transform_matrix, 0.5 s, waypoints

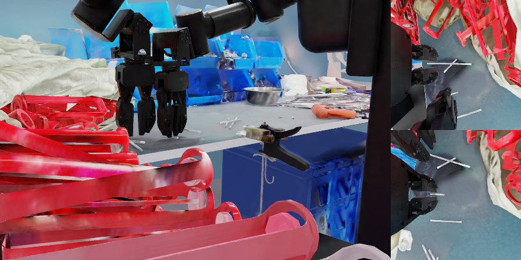R 372 68 17, -1 -1 -100, 0 -100 1, 14. L 370 200 42, 4 -2 -100, -36 -93 0, 18. Camera -336 820 239, 63 -75 -21, -77 -64 1
right matrix: 1.000 0.002 -0.007 0.372 0.002 -1.000 -0.005 0.068 -0.007 0.005 -1.000 0.017; gripper: 0.014
left matrix: 0.931 -0.362 0.043 0.370 -0.361 -0.932 -0.020 0.200 0.047 0.003 -0.999 0.042; gripper: 0.018

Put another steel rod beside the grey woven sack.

right matrix: 0.958 0.286 -0.003 0.371 0.286 -0.958 0.004 0.002 -0.002 -0.005 -1.000 0.058
left matrix: 0.931 -0.363 0.044 0.370 -0.363 -0.932 -0.021 0.200 0.048 0.004 -0.999 0.042; gripper: 0.019
